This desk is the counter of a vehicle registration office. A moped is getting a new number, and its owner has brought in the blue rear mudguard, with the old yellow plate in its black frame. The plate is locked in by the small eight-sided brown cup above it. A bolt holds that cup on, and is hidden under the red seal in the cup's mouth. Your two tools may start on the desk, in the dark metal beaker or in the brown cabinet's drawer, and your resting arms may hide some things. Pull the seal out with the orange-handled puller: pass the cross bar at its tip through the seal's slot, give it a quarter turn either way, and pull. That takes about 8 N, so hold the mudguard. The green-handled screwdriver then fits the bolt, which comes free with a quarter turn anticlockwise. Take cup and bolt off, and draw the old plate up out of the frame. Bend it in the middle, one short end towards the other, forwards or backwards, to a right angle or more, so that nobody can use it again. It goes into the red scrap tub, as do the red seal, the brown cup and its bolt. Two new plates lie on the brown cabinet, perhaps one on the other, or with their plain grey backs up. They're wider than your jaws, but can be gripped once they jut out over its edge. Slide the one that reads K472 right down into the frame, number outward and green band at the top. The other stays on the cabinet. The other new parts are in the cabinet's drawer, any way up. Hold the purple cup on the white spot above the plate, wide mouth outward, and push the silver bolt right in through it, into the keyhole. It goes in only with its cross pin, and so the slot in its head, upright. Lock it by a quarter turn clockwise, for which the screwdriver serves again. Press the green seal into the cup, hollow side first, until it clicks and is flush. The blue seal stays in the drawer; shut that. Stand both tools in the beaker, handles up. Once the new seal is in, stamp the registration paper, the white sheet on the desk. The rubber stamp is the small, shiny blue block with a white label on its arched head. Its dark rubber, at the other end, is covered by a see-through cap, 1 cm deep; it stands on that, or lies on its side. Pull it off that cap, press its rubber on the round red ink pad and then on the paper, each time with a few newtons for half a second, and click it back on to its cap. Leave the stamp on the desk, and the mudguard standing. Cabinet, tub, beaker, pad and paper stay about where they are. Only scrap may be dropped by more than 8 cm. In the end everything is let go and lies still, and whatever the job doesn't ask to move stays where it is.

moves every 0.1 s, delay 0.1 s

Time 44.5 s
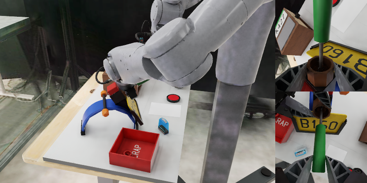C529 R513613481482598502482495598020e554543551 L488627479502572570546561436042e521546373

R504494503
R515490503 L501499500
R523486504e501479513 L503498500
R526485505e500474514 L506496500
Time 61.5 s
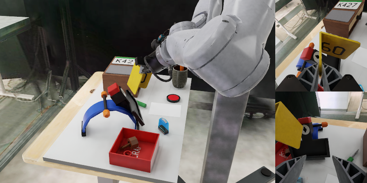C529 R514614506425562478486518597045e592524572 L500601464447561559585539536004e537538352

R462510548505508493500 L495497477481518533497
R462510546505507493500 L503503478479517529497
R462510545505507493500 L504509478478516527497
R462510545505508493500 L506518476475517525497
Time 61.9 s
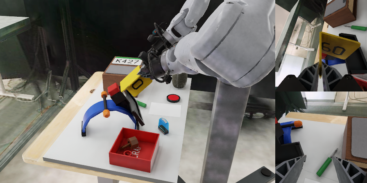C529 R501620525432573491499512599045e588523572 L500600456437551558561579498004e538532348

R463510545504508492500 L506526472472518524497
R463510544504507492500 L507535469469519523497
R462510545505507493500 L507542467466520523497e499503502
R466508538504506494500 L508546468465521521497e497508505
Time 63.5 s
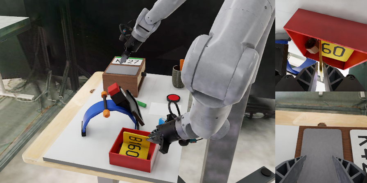C529 R478628555448585509517500598045e572528568 L507648429432560542475534410013e537547357

L512490491
L517484489
L519481488e518486481
L515485490e518489483
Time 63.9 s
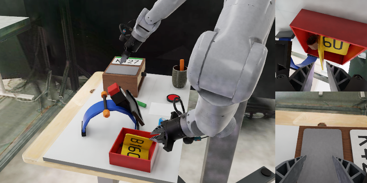C529 R478628555448585509517500598045e572528568 L511641427432559543473535410020e540543353

L512491490
L508496495
L505500497
L503502498
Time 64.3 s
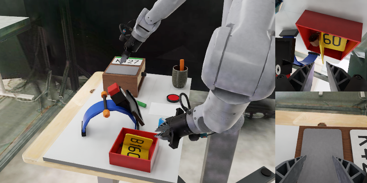C529 R478628555448585509517500598045e572528568 L513638425432559542474534410020e543541350

L503502498
L502501499
L502501499
L502501498
L502501499
L502501499
L502501499
L502501499
L502501499
L502501499
L502501499
hold
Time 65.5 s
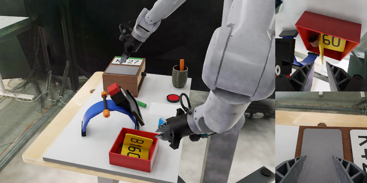C529 R478628555448585509517500598045e572528568 L514638424432560542475534410020e544541350

hold
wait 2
R492502502 L501496506502497493500
R484504504 L502492512504495486500
R471507507 L499482523508493480500
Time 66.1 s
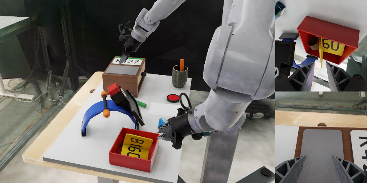C529 R475629555448585509517501598045e569529566 L517639426438567541483539409020e543538348

R462510508 L498477528510491475500
R460510508 L496475530511491476500
R462511506 L494476528510491478500
R472513504 L493477529510490475500
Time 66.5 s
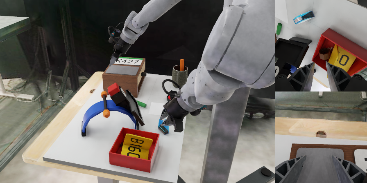C529 R463633559448585508518501598045e560533561 L519633435459580543510551414020e542533347

R483515502 L492476532511489473500
R494514500 L489473536512488471500
R498511500 L490474538512488469500
R500507500 L486474539512487469500e487513513
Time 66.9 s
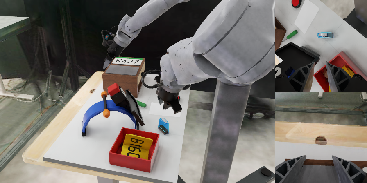C529 R456638559448585508518501598045e553537555 L520623449494584553553548430020e538532349

R501505500 L487475539512487467500e487518516
R506504500501500498500 L491479536511488468500
R510504499500500496500 L492482533510488470500
R512504499499500493500 L493484529509490475500
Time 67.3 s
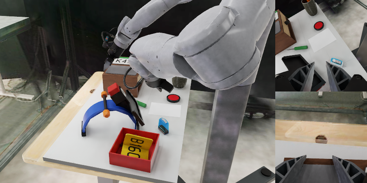C529 R457639559450586508517501598045e553537554 L517614464521570568583524449020e533538355

R514504499499500491500 L493486525507492478500
R513504500500500492500 L496491517505494484500
R512504499500500494500 L497494512504496490500
R515504498499500493500 L500497506502498494500
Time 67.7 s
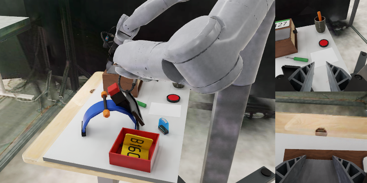C529 R460639559457590508518500598045e552536554 L515610471529559575591508459020e530542359

R519504497498500492500 L500499503
R520504498499500491500
R521504499499500491500
R518504499499500492500
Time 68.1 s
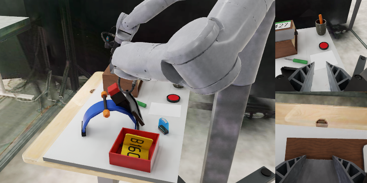C529 R467639557468595505518501598045e553534555 L515609472530557576591505460020e530543360

R517504499499500492500
R514504500500500494500
R511504500500500496500
R507499501
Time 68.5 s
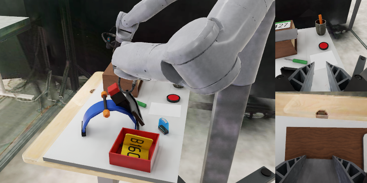C529 R470639556474597504518501598045e553533556 L515609472531557576591505460020e530543360

R505495501
R507487500503498500479
R510481499504496502479
R525481494507492506488
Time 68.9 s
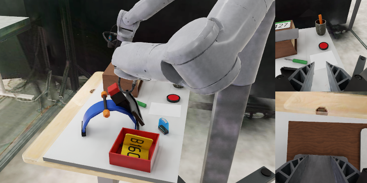C529 R474635555475597506515498599026e558530560 L515609472531557576591505460020e530543360

R540482491512488509500
R552485487513486508500
R552485487514485508500
R548487488516484509500
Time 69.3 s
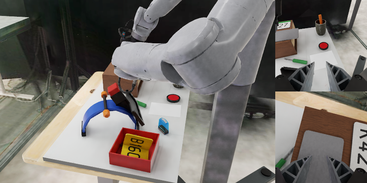C529 R489627551459589518497479598024e572525569 L515609472531557576591505460020e530543360

R546490488517483509500
R543494488518482508500
R540497490520480509500
R535501491522480508500
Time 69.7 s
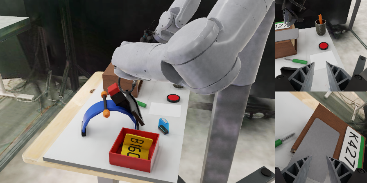C529 R504622546438574528477449583024e583524572 L515609472531557576591505460020e530543360

R533505492523482507500
R527510490526483507500
R524516489528485507500
R519523487530487506500
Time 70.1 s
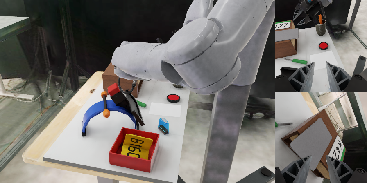C529 R513622545424555535470422555024e584529570 L515609472531557576591505460020e530543360

R516528487533488506500e488556473
R512531484534490507500e506564465
R514535487534493506500
R515533488529495505500
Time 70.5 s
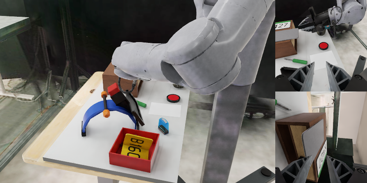C529 R515631541411519542478402498024e583552557 L515609472531557576591505460020e530543360

R517530493525498504500e538546456
R514523495518499502500
R511518496511500501500
R504508496505499501500
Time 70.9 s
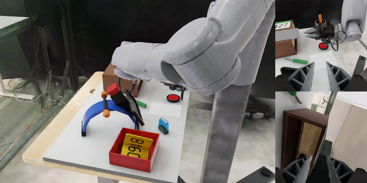C529 R519640540410502543484406470024e593567545 L515609472531557576591505460020e530543360

R503504498
hold
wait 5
R493498503492497502500
R487496506483495504500
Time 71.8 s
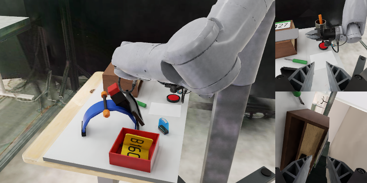C529 R520641539409503542484405472024e594568543 L515609472531557576591505460020e530543360

R477492513479494506500
R470491516477493507500e498485519
R472493515487496504500e499492510
R479497514
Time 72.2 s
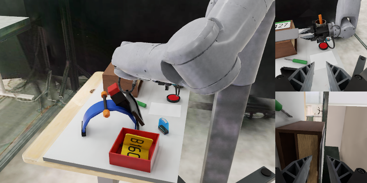C529 R511639542406507532493400500024e592564548 L515609472531557576591505460020e530543360

R485500507
R487499504
R493493502500500501476
R496487501500500500476
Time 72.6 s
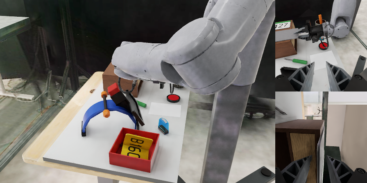C529 R505638545406507532493400502011e591563549 L515609472531557576591505460020e530543360

R499490502500500500489
R500496502e508499501
Re508502499
R502501502
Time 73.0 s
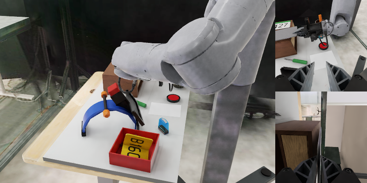C529 R504636545406507532493400502004e592562551 L515609472531557576591505460020e530543360

hold
hold
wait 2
R500494500 L492494498501509505500
R499488500 L484487497502517510500
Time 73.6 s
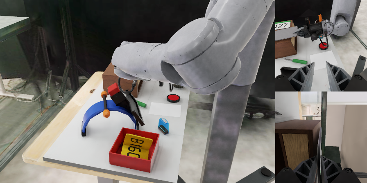C529 R505636545406507532493400502004e593561551 L516609472533557575590505457020e529542361

R492482495510496496497 L467476498504527519500
R486479491520493493497 L459469497506536524500
R480479487525492491497 L454467500506536525500
R477483484528491489497 L455469502505533524500
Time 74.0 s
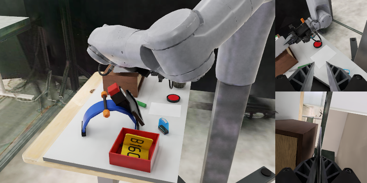C529 R502630542404509528485403481004e592557555 L506601469548563561559528424020e519540369

R477486482528491487497 L460477509503529524500
R479489482528492486497 L463483516502527524500
R483495482532495480497e515504498 L470492525501523524500
R485499479541496474497e493500500 L472499532500519524500e482482535
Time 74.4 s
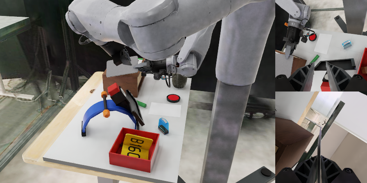C529 R494628532404519518474419447004e588554557 L489594474544580541505543410020e508534386

R480497475550496469497 L479507540499515524500e486486536
R475493472558496466497e458506489 L479513545498511526500
R472487470563495465497e450512479 L485518551499508524500
R472482474568497465497e444518468 L488520553499506523500
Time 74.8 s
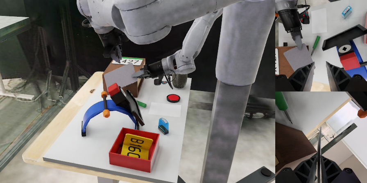C529 R491636521411543515462447425004e583556555 L479600491517593533475537410020e504532401

R473475481568498470497e442520461 L494521547498505519500
R472468485564498475497e442520455 L497520540498505516500
R473464488551498483497e453516459 L497515528499504511500
R477470485532498491497e467512467 L499511519499503507500
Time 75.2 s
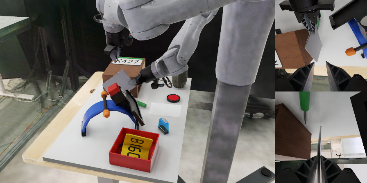C529 R486633517427552544459518411004e571560547 L476607508496595531461527412020e505535414

R487488485509499498497 L498506509499501504500
R498500496 L501503503
hold
hold
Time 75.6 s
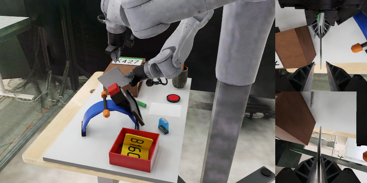C529 R483631513428550548460525412004e565562540 L475608510493595530460525412020e506535418

hold
L500507501
L499513503
L500520505
L500525507
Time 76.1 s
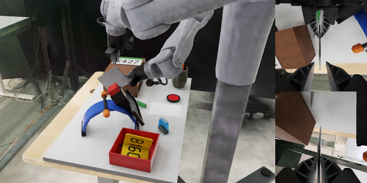C529 R483631513428550548460525412004e565563540 L474611511493595530460525412020e506536419

L501523506
L501518505
L500512504
L501509502
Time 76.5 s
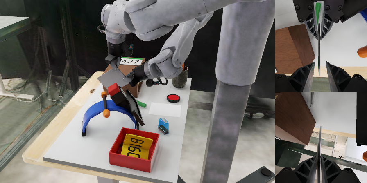C529 R483631513427550548460525412004e565562540 L474619513493595530460525412020e508539424

L502504501500500499480
L502502501500500499480
L501500501500501499493
hold
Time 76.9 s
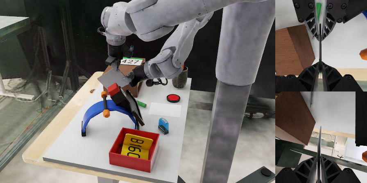C529 R483631513428550547460525412004e565563540 L474621514494595530460526412004e509539425

hold
hold
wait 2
R500499500500500500518
R500499500500500500518
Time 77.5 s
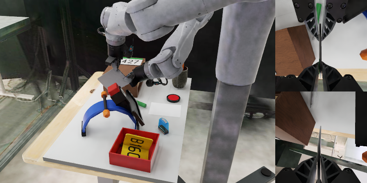C529 R483631513428550547460525412006e565562540 L474621513495595530460526412004e509539425

R505497497500500500513
R510494493
R518491488497500499513e514505502
R524489485495501499513e519507503
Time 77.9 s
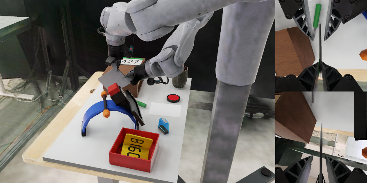C529 R486627511427549547459524412026e567562542 L474621513495595530460526412004e509539425

R523494492483508498508
R518499498472513498500
R513497504468515499500
R514498505467516499500
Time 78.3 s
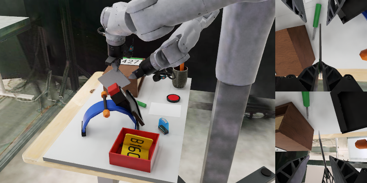C529 R493625508436566538445495416034e575562546 L474621513495595530460526412004e509539423

R514497508468517499500 L502496494506503502497
R515497509468518499500 L504493488512507504497
R516497512468520499500 L507491473519512506497
R516497515469521500500 L513489465525516506497
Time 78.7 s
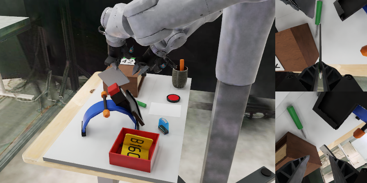C529 R498624510444581517426460446034e586556555 L475617511492588548448537423004e508539409

R518497518470523500500 L514490454523516504497
R520497519470525499500 L513491450519515503497
R521497521470528498500 L512492448515514503497
R523498524470529498500 L511495444511513503497
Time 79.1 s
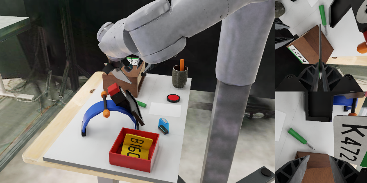C529 R504621517447585497415447499034e601550560 L480611493502568573430553452004e512537381

R524497524469532497500 L513500442509515504497
R526498524468534496500 L513503441507516506497
R524497518470533496500e537486495 L509507446506514506497
R523498513472531494500e534492490 L505508451505513506497
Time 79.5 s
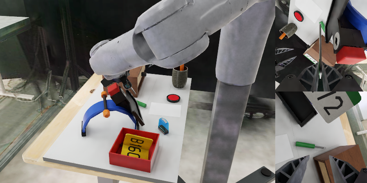C529 R511617525445582484429464560034e616545559 L486611471515559579417551477004e517533367

R519497507475529493500 L498512468502508504497
R515495503477529494500 L490514484e502507502
R512493497478527494500 L491510496e500509505
R510493496479525494500 L496509499
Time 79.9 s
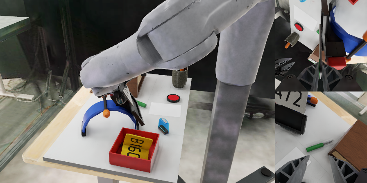C529 R517615527445581479458495591034e627547552 L484615462518558579414548484004e519533365

R506494496484518496500e513512479 L499506500
R504496497489513498500e508505488 L501503500
R503498499495506498500 L502501500
R502500498 L502501500
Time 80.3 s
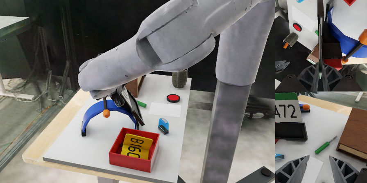C529 R518613527444580477477512597034e631551546 L483617462518558579414548483004e519534366

L502501500
L502501500
L502501500
L502501500
hold
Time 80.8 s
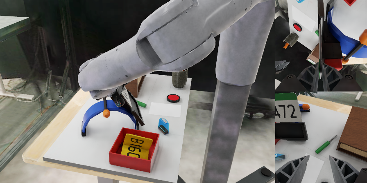C529 R518613527445580477477512597034e632551545 L483617462518558579414549484004e519534366

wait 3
L499502499501500499497
L497504497502500498497
L498506497
L501506499
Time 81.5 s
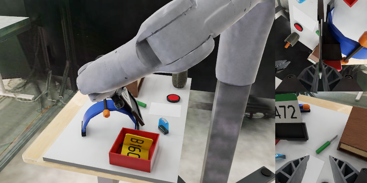C529 R518613526445580476477513597034e632551545 L483618462519556580415550485004e519535367

L505509500
L506513501
L510520501
L514525501
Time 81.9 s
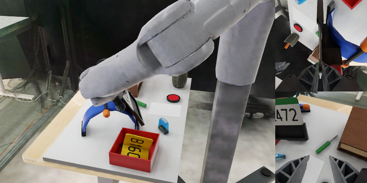C529 R518613526445580476477513597034e632551545 L485622462519556581415550485004e519538368

L517529500
L517529500
L513523500
L510517500
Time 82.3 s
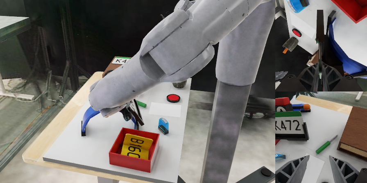C529 R518613526445580476477513597034e632551545 L491632463519556581415550485004e520542370

L505510500
L504507499
L502504499
L501503499
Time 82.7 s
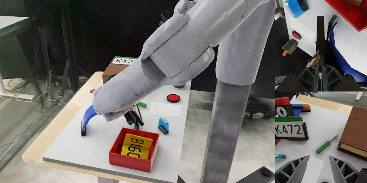C529 R518613526445580476477513597034e632551545 L492634463519556581415550485004e520543371

L501502499
L501502499
L500502499
L500501499
hold
L500501498
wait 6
R498499508501502497500 L500501499500500500514
R496497516502504495500 L500501500500500501513
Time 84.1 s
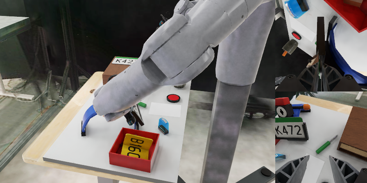C529 R519613527446581477478513597034e631552546 L492635463519556580415550485006e521543370

R493498519502505495500 L498495492500500500509
R493501520502505494500e485498514 L497488485
R492509523503506493500e480497518 L494485480
R492517529504506491500 L492483482
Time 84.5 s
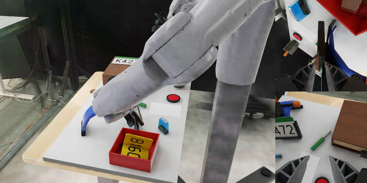C529 R517614535453586483488512598034e624552550 L492632458519556580415551485015e521541368

R491525534504508488500 L494489490
R488530540505509487500e458484532 L496494498
R488530543506508487500 L498496502
R488528542506508488500 L498497502
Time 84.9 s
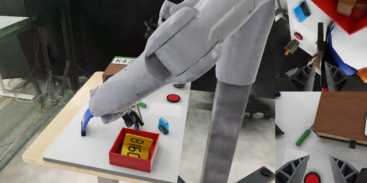C529 R514627548469595492502509600034e611549558 L491630455519556580415551484015e522539365

R488525536504508490500 L498497502
R488523534504508491500 L498497502
R489520529504507492500 L497497502
R490517524503505493500e467495505 L497497502
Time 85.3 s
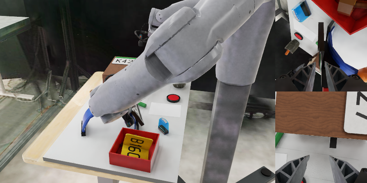C529 R511639560483598500514503599034e597548562 L491630455519556580415551485015e522539365

R492511517502504495500e475495504 L497497502
R492506515502503497500 L497497502
R494502508 L497497502
R498500502 L497497502
